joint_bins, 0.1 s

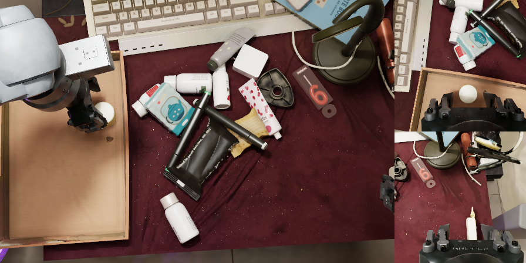R joints -16 7 -59 135 114 -17 57, 323 -301 105, 40 -5 -92, -7 -100 3, 54. L joints -44 -67 126 -92 -83 20 23, 465 143 74, 3 -18 -98, -98 -18 1, 52. Camera 249 7 1000, 18 -1 -98, -6 -100 0

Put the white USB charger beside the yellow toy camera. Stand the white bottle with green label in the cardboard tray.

130 151 130 121 134 140 148 136 130 126 125 137 129 122 140 132
